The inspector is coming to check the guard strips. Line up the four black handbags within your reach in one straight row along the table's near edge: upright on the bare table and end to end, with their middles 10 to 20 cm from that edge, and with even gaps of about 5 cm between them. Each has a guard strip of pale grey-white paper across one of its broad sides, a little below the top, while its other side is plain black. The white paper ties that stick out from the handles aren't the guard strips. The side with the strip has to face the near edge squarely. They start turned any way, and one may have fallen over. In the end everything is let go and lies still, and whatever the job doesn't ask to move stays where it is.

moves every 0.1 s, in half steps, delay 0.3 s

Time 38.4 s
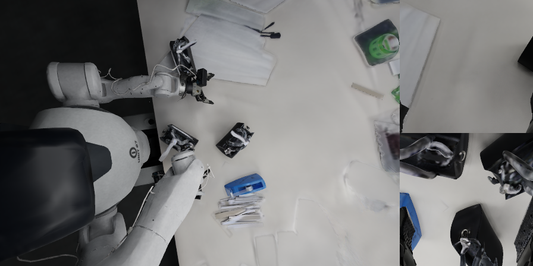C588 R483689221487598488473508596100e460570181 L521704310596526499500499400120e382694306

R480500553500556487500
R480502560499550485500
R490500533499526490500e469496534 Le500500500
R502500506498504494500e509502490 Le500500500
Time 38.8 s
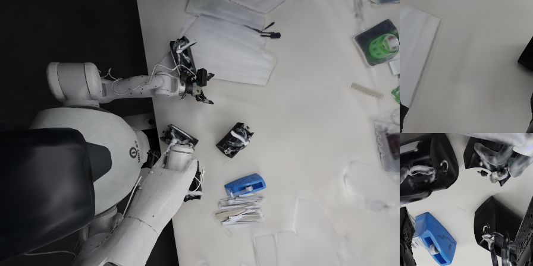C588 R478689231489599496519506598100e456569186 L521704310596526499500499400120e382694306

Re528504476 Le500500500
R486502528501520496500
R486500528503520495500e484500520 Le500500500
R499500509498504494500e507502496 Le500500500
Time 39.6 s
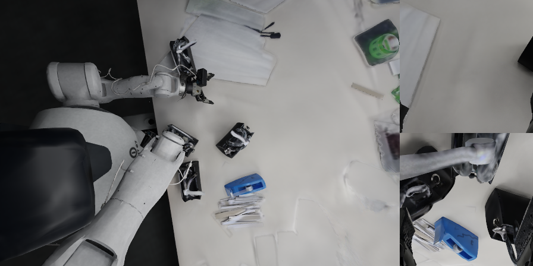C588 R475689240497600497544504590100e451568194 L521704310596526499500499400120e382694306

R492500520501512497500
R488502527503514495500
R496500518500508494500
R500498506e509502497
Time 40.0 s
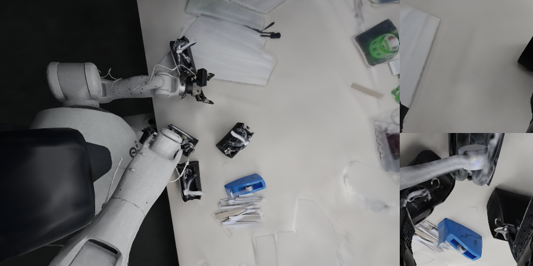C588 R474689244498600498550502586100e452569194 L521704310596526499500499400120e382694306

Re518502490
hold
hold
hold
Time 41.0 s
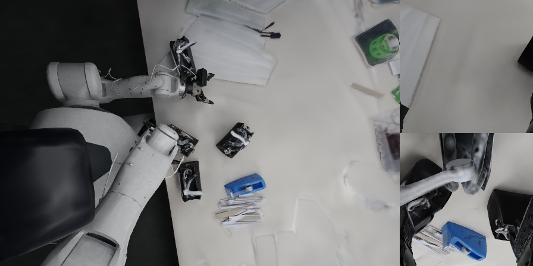C588 R472690247501600500555500584100e453570196 L521704310596526499500499400120e382694306

R488566496
R492550496
R498540494e547536501
R501534496e552538491
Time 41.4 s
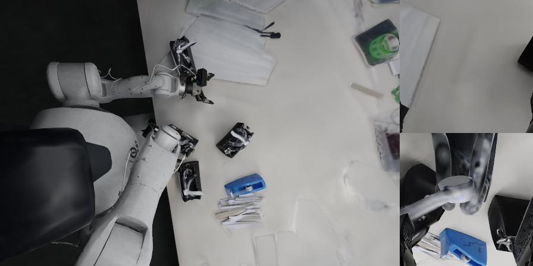C588 R473702247501600500555500583100e463576199 L521704310596526499500499400120e382694306

R494530500
R494524500
R499520498e530526494
R501518496e534530488
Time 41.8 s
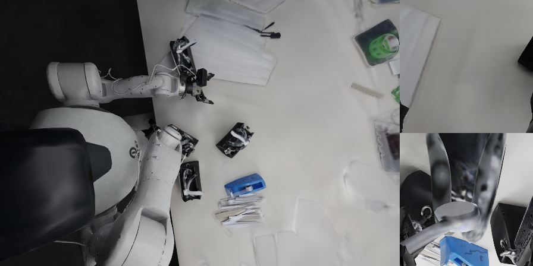C588 R473710247501600499555500583100e471583199 L521704310596526499500499400120e382694306

R496510501
R496508501
R501512502
R501516497e527526491
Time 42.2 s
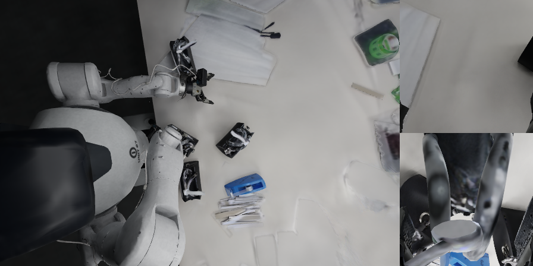C588 R473713246501600499555501583100e476587199 L521704310596526499500499400120e382694306

R501512496e529526486
R496504501
hold
hold
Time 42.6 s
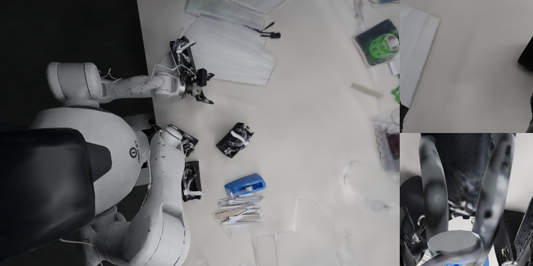C588 R473715246501600499555501583100e479590198 L521704310596526499500499400120e382694306

hold
hold
R499500498500500500460
R500500500500500500460
R500500500500500500460
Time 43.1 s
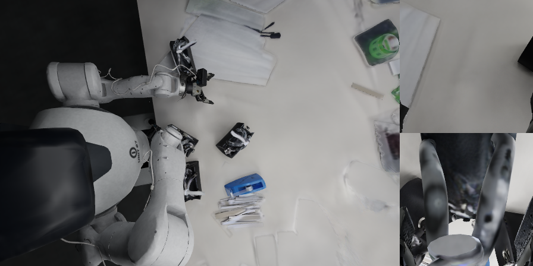C588 R473716247500600499555501583100e480591197 L521704310596526499500499400120e382694306

R500500500500500500460
R500500500500500500460
R499500498500500500460
R499502498498500501460
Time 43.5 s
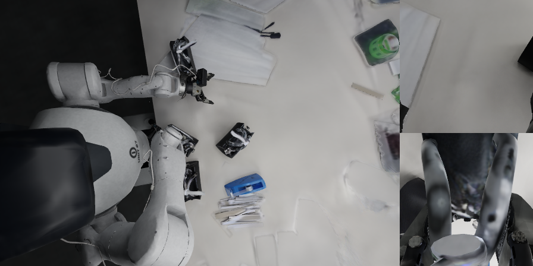C588 R473716247500600499555501583055e480591197 L521704310596526499500499400120e382694306

R499502498498500501460
R497500499500500500460
R497492497
R499482498
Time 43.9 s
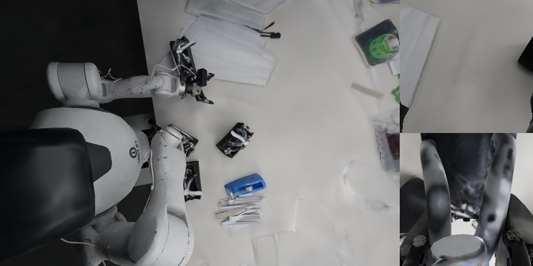C588 R473715247500600499555500583049e480591197 L521704310596526499500499400120e382694306

R500462500
R507446508e495480466
R507454508e500486468
R505468509
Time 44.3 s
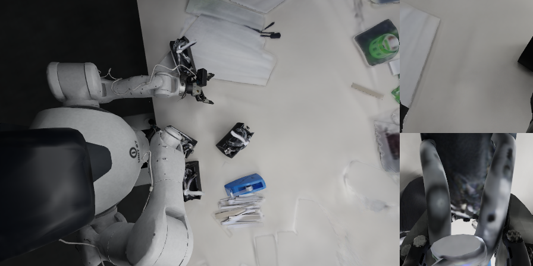C588 R472714245499600498555502584049e480590196 L521704310596526499500499400120e382694306

R503482508
R504490507
R504496505
R504496505
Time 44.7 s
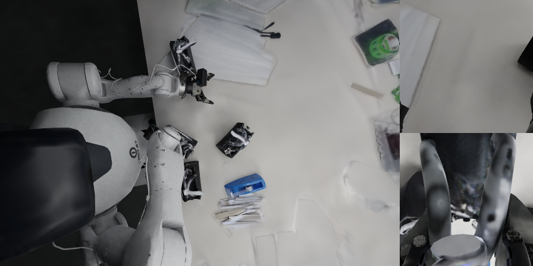C588 R472707246500600498555502584049e479587191 L521704310596526499500499400120e382694306

R504496507
R504496507
R504496505
R503498503
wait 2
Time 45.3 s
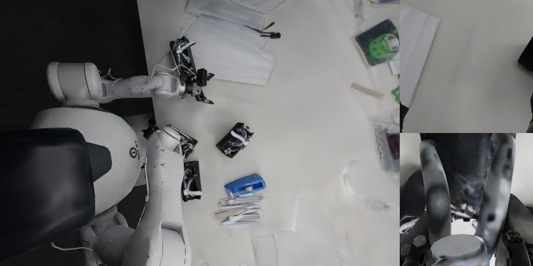C588 R472706246500600499555501583049e479587191 L521704310596526499500499400120e382694306

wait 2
R503500501500494500490
R504500501500490500490
R508502504500480500490
R512504504500472500490
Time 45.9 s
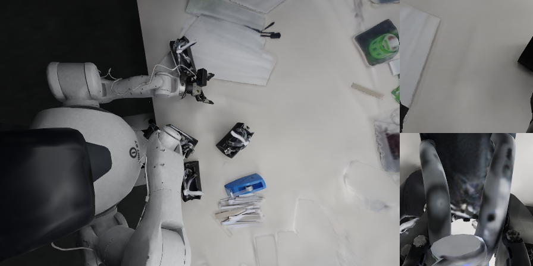C588 R473706247501600499554500584049e479587191 L521704310596526499500499400120e382694306

R517504507501460502490
R520506508499450503490
R519506513501448502490
R515506514501446502490
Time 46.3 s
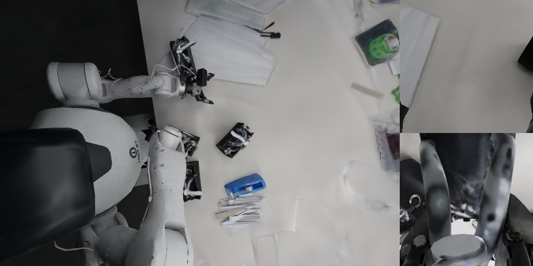C588 R476706247502600499538500593048e481589190 L521704310596526499500499400120e382694306

R509506514501446504490
R505506513501446504490
R498506513501446504490e508514504
R498504513499446503490e493492517
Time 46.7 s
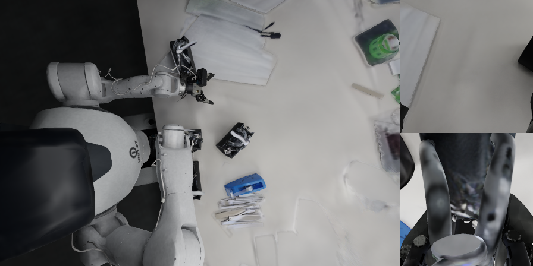C588 R481706249503600499498501600048e487596186 L521704310596526499500499400120e382694306

R501504508498446501490
R503502508498446501490
R497502505497444499490e467458539
R497502505499444498490e466460537
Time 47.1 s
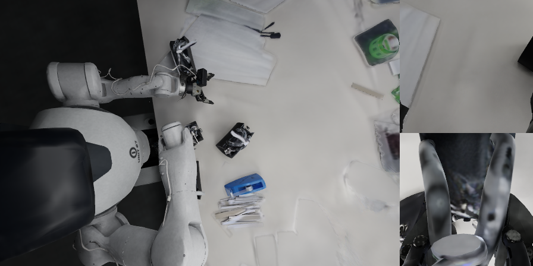C588 R481707253501600501458499591048e489600187 L521704310596526499500499400120e382694306

R498500501497444497490
R496502501497446497490
R492502501497444499490
R490502497498444501490
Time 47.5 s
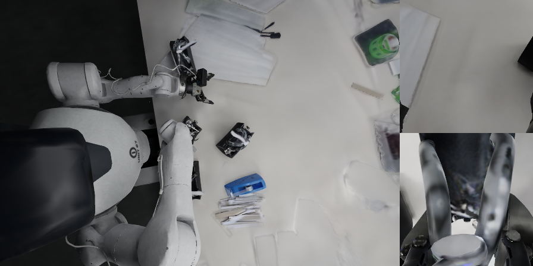C588 R480707256499600502424498565048e484594192 L521704310596526499500499400120e382694306

R493502492498446501490e499500498
R494502487497446499490e504502494
R492506488499452503490
R494512487501458502490
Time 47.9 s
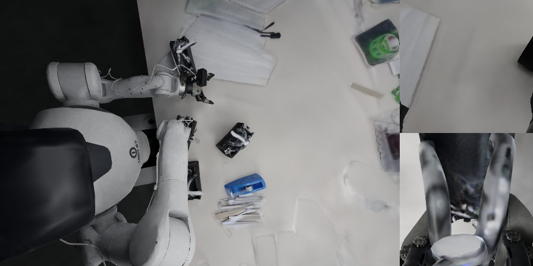C588 R478707257499600501404499529048e481592195 L521704310596526499500499400120e382694306

R499522485500472500490
R499528485498480501490
R499530490498488501490
R497532492
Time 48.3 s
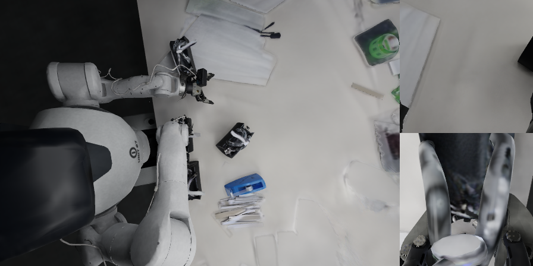C588 R477709255499600502400499495048e482592195 L521704310596526499500499400120e382694306

R498526494e517526501
R499520496e516524497
R496510499
R498506501
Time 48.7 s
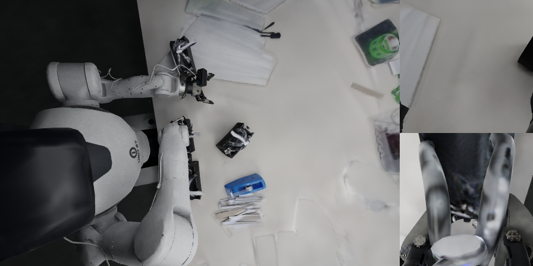C588 R477714254499600501401499488048e483594196 L521704310596526499500499400120e382694306

R498504501
hold
hold
hold
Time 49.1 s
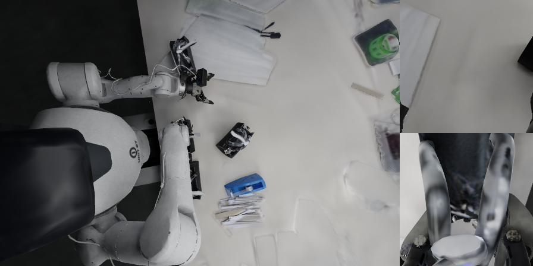C588 R477715254499600501401499488048e484597196 L521704310596526499500499400120e382694306

hold
R497502499500500500540
R497502499500500500540
R497502499498500501540
R499502496498500501528
R499500498500500500514
R499500498500500500506
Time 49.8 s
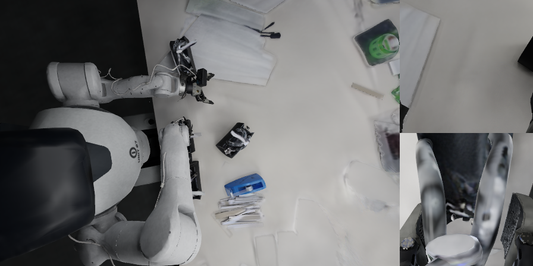C588 R477716254499600501401499488080e485597196 L521704310596526499500499400120e382694306

hold
hold
hold
hold
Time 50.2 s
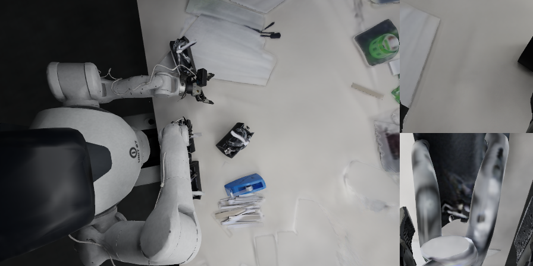C588 R477716254499600501401499488100e484597196 L521704310596526499500499400120e382694306

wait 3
R502492499
R502484499
R499462503
R497446503
R502426506
R502412506501502502500
R508416506503512501500
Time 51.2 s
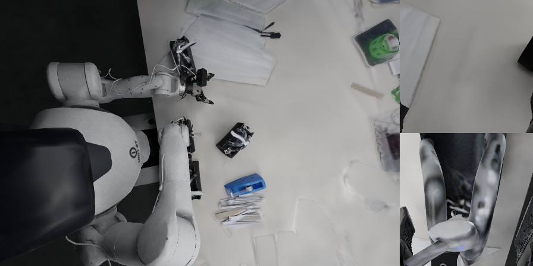C588 R477711253499600500401499488100e483594194 L521704310596526499500499400120e382694306

R515428506503522501500
R520452502503536501500
R524468502503544501500e506500473
R527486497501552504500e513510477
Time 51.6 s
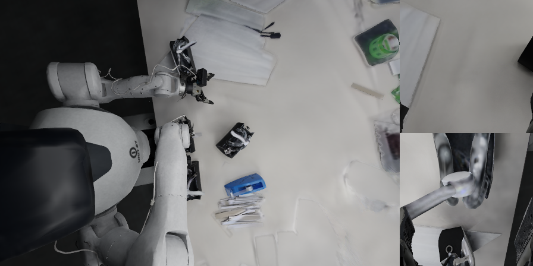C588 R478695253497600500400497494100e480587187 L521704310596526499500499400120e382694306

R527496499503560508500
R531502498502562506500
R535502497502562506500
R536502494500560506500
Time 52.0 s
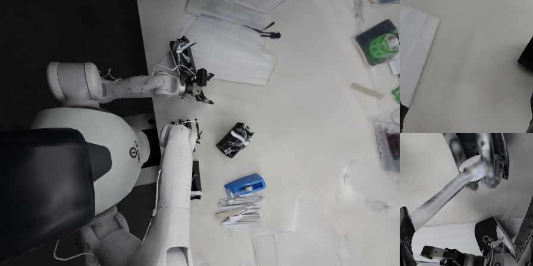C588 R483689253496600502405496530100e481587182 L521704310596526499500499400120e382694306

R539504495500560506500
R539504497502562506500
R540504495502562506500
R542502494500560506500
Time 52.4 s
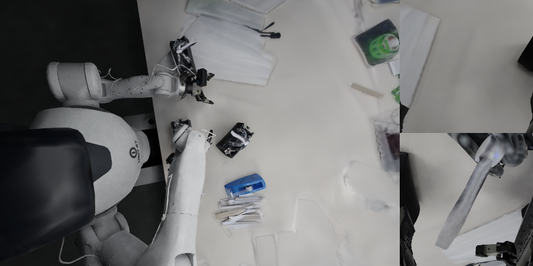C588 R491689251494600505428492569100e483589178 L521704310596526499500499400120e382694306

R542502494500560506500
R545504495502562506500
R544502498502562506500e501502497
R544502498502560506500e494492506
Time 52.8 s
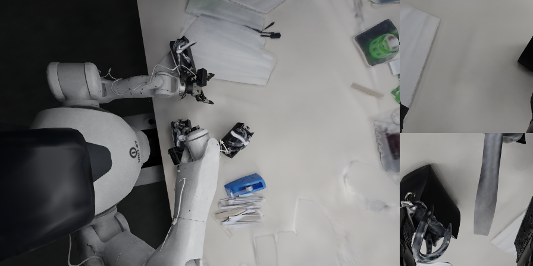C588 R500690250493599508466490594100e486593175 L521704310596526499500499400120e382694306

R552500493499560503500
R552502493499560504500
R552502493501562504500e482474527
R554502492499562503500e476466540
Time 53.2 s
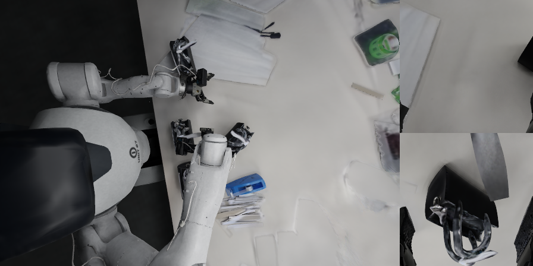C588 R509690249493599512512489599100e486594174 L521704310596526499500499400120e382694306

R559500486496560501500
R557500489498560501500
R556500490499560503500
R554500490499562503500
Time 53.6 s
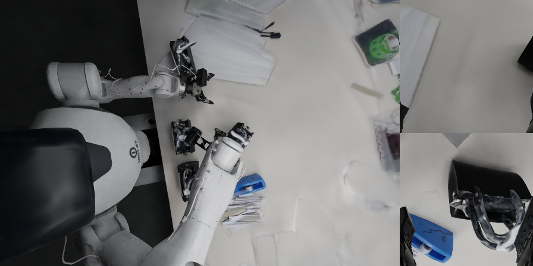C588 R518690247495599516555490583100e484590178 L521704310596526499500499400120e382694306

R556502490499562503500
R553502488499560503500
R554500490499560503500
R550500492497560505500e514520510
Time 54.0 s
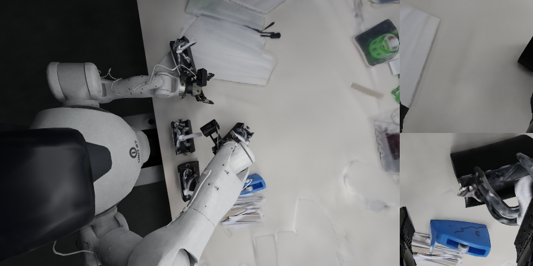C588 R528690246499598518586492550100e481588186 L521704310596526499500499400120e382694306

R548504492497560505500e522526497
R541506497502562506500
R539504497502560506500
R538504493500558506500
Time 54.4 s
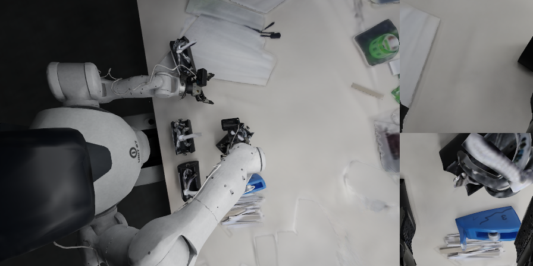C588 R539689244504599516600495506100e481590191 L521704310596526499500499400120e382694306

R536504494501556504500
R528504497501546504500e519526494
R522506497499538504500e518526492
R512504504503524503500
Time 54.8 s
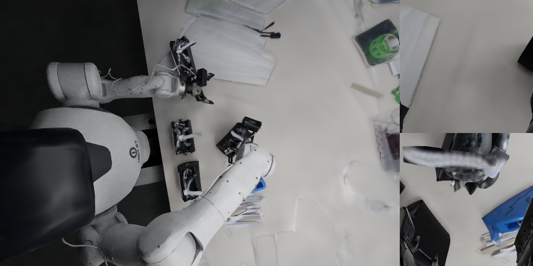C588 R547689243508599515593499462100e484594191 L521704310596526499500499400120e382694306

R506504504503512501500
R501502504501506502500
R499502503
R497502503
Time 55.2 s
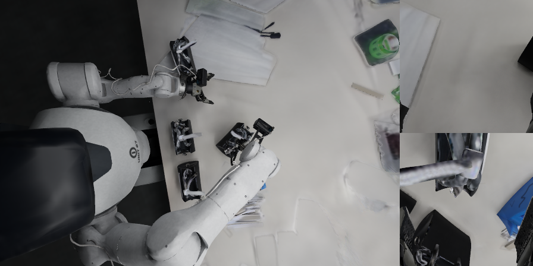C588 R552690242510599513581500441100e487598191 L521704310596526499500499400120e382694306

R495504504
R495504504
R497502503
hold
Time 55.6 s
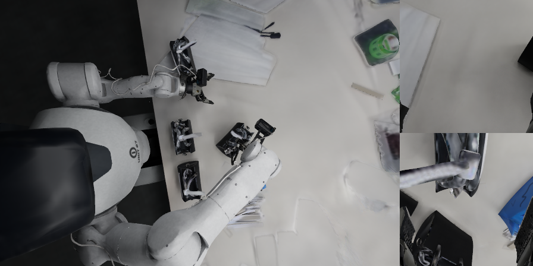C588 R552690242509599513580500440100e487598191 L521704310596526499500499400120e382694306

hold
hold
hold
R501510502
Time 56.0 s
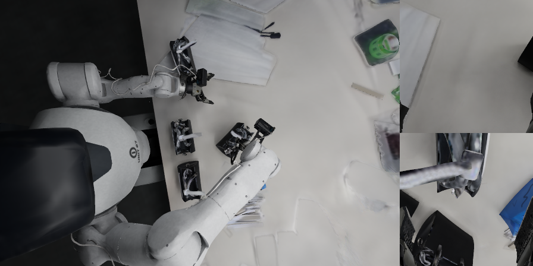C588 R552690243509599513580501440100e487599191 L521704310596526499500499400120e382694306

R501520504
R504544505
R508562506
R508570504
R506564504
R505548503e516538499
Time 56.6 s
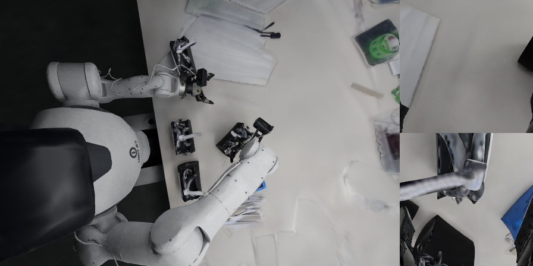C588 R552695244509599514580501440100e488602192 L521704310596526499500499400120e382694306

R504540501e513534495
R504532505
R503528503
R503522501
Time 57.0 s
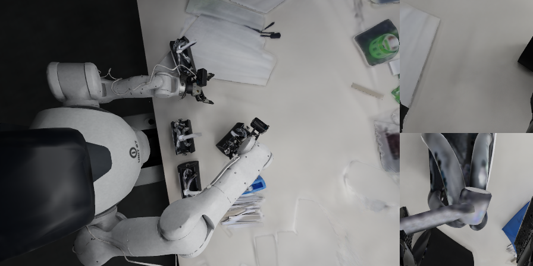C588 R553707245509599513580500440100e491610194 L521704310596526499500499400120e382694306

R504520499
R506516498
R502510499
R501510497
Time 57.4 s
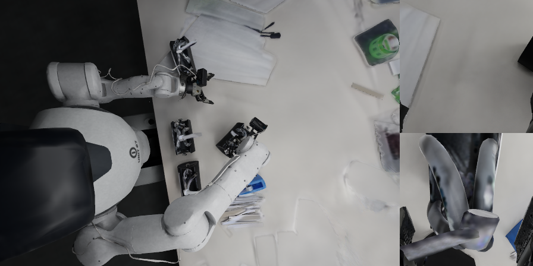C588 R553712246509599514580501440100e492614195 L521704310596526499500499400120e382694306

R503512497
R504516499
R504510499
R501506497e504508492
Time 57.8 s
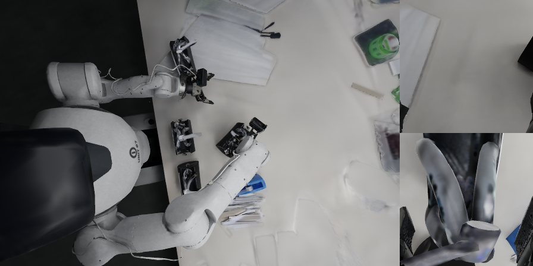C588 R554714247509599514580501440100e493616195 L521704310596526499500499400120e382694306

R503502497e503504490
hold
hold
R501498496
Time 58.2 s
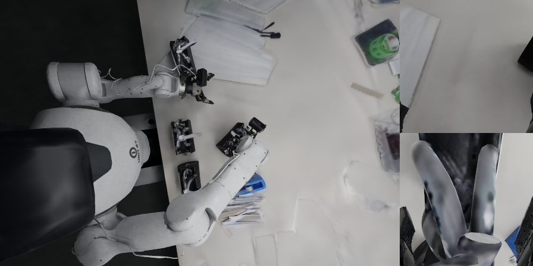C588 R554716247509599513580500440100e493617195 L521704310596526499500499400120e382694306

R501500496
R503498497
hold
hold
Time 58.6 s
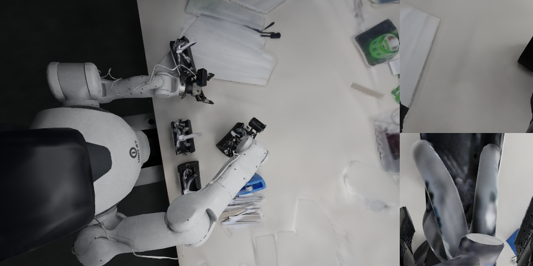C588 R554716247509599513580501440100e493618195 L521704310596526499500499400120e382694306

hold
hold
R500500500500500500460
R500500500500500500460
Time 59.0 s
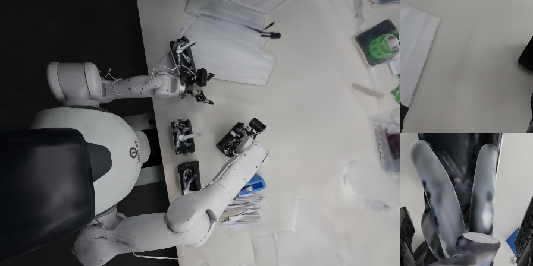C588 R554716247509599513580501440100e493618195 L521704310596526499500499400120e382694306

R500500500500500500460
R500500500500500500460
R500500500500500500460
R498500501500500500460
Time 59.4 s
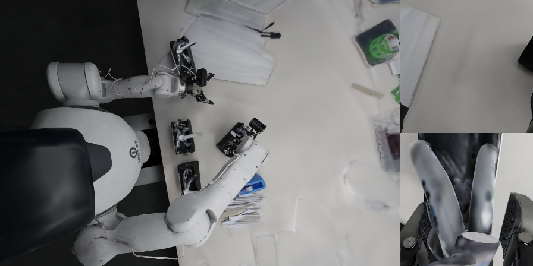C588 R554716246509599513580501440063e493618195 L521704310596526499500499400120e382694306

R499500503500500500468
R499500503500500500471
R499500503500500500472
R501500502500500500473
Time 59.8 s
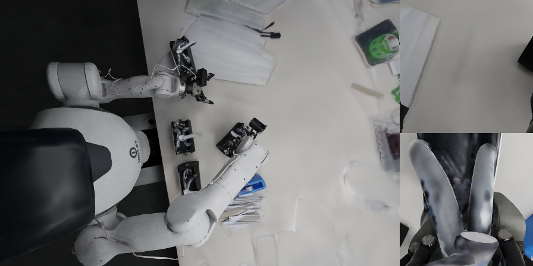C588 R554716246509599513580501440030e493618195 L521704310596526499500499400120e382694306

R501500502500500500473
R501492502
R498482501
R500462500
R505444503
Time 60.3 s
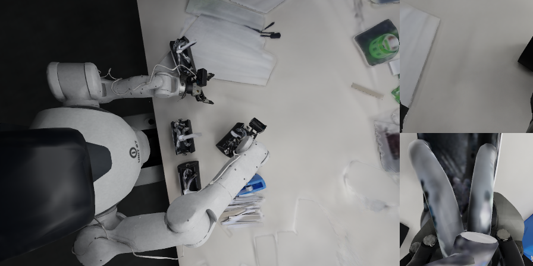C588 R554716246509599513580501440028e493617195 L521704310596526499500499400120e382694306

R507450502
R505464503
R502482499
R504490499
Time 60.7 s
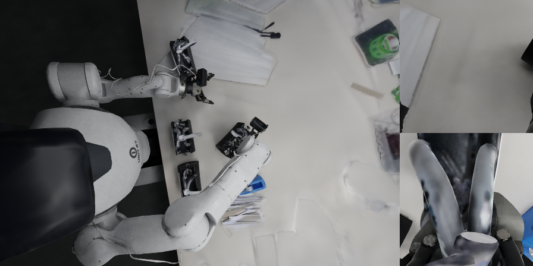C588 R554709246509599513580501440028e493614194 L521704310596526499500499400120e382694306

R504494499
R504494501
R504494501
R503496501
